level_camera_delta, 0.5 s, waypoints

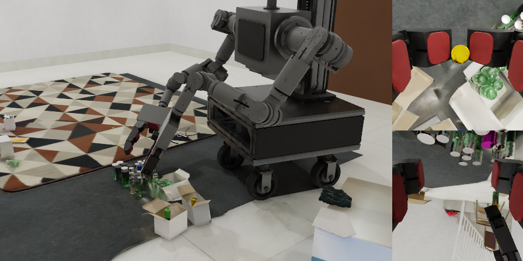R -262 803 1888, -29 50 -81, 96 13 -26, 106. L -210 778 1638, -46 88 11, 11 -6 99, 2. Camera 947, 0 34 94, 100 0 0

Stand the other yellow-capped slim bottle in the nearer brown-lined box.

R500500500500500500500 L664496426498541497498
